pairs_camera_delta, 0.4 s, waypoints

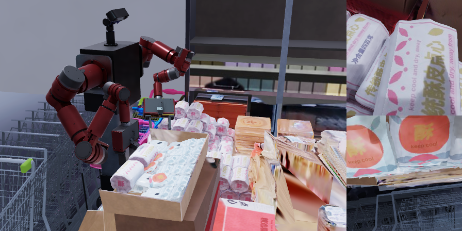R -188 175 1543, 2 94 34, -36 33 -88, 78. L -62 55 1751, 7 88 -47, -99 -1 -16, 78. Camera 954, 0 -94 -34

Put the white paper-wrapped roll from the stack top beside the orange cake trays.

L: position x=-24 y=-4 z=+8 rotation rx=+4.9 ry=+7.5 rz=-1.0 grip=-1
